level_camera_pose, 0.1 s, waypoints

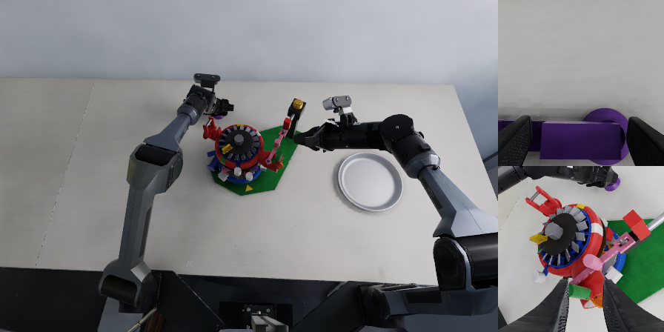R 131 628 369, -73 61 32, 68 56 48, 26. L -132 840 615, 1 87 49, 99 5 -11, 72. Camera 871, 0 91 42, 100 0 0
R533657342427561532568556548026 L467710404501587549599505489072

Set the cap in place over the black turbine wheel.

L467710404500587549599505491044
